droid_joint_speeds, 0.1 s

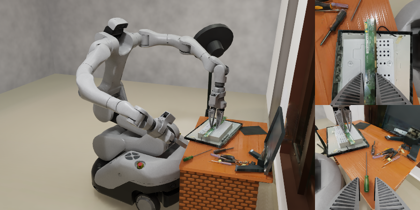R joints -38 -67 -41 -75 37 -7 63, 424 -271 108, 32 70 -64, 91 -42 0, 35. L joints -18 22 108 -60 -29 32 -64, 459 104 76, 0 -14 -99, -100 0 0, 27. Base. Camera 1047 -1579 847, -47 81 -34, 86 51 0

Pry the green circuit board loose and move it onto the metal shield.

[0.00, 0.00, 0.00, 0.00, 0.00, 0.00, 0.00, 0.70, -0.05, -0.05, 0.25, 0.06, -0.25, -0.08, 0.08, 1.00, 0.000, 0.000, 0.00]
